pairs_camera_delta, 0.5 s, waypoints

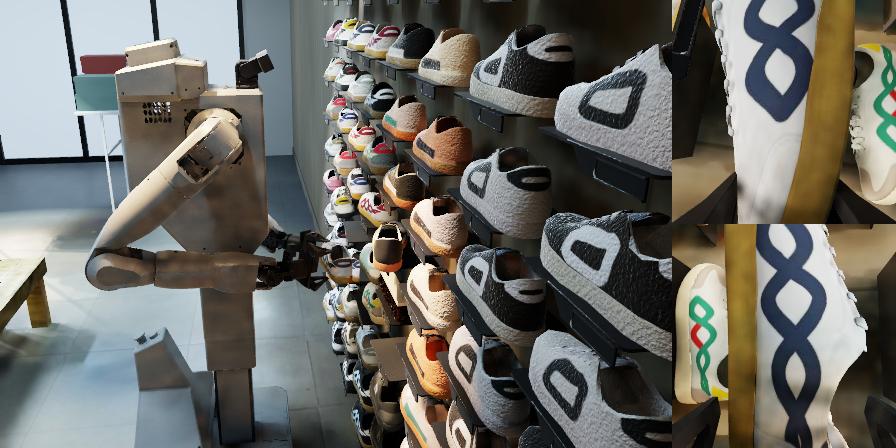R -28 127 1837, 77 -8 63, 17 -93 -32, 89. L -29 84 1997, 88 13 -46, -4 98 20, 47. Camera 949, 0 -94 -34

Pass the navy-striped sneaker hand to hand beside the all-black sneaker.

R: position x=+20 y=+0 z=+18 rotation rx=-0.3 ry=-0.4 rz=-0.1 grip=+1 | L: position x=+2 y=-2 z=-1 grip=-41
